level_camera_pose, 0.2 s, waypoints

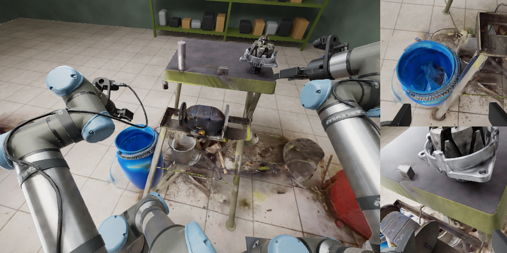R 370 343 592, -44 61 66, 90 25 36, 88. L -283 495 499, 6 87 49, 99 -1 -11, 88. Camera 1331, 2 73 68, 100 -2 0
R592586398456561566590525536088 L429624375506587549599499489088

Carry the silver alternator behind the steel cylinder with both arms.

R591569411441542569580519557088
